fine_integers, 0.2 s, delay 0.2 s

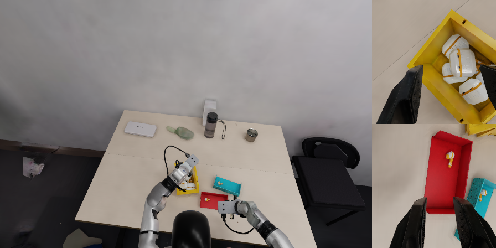R 245 -172 116, 31 42 -85, 93 4 36, 27. L 429 16 137, 59 -15 -79, -61 -73 -31, 57. Camera -85 33 1073, 66 -1 -75, 3 -100 3
24502,-17198,11618,-19719,-22286,-8404,2679,42912,1565,13735,-26710,11096,-9696,5658

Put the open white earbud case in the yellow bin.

24505,-17199,11616,-19708,-22287,-8408,2642,42761,1275,13601,-26931,11116,-9709,5667
